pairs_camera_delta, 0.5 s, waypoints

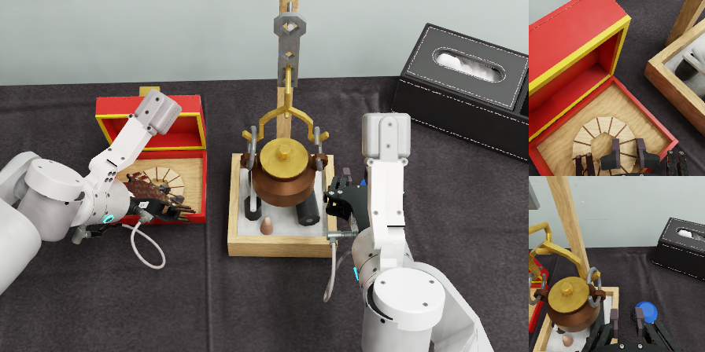R 113 1 804, -3 -50 87, 100 -3 2, 20. L -136 30 964, 40 0 92, 79 51 -34, 20. Camera 838, 0 -56 -83

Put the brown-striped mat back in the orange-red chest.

R: position x=+0 y=+0 z=+0 grip=-1 | L: position x=+1 y=+0 z=+0 rotation rx=-0.2 ry=+0.3 rz=+0.3 grip=+15
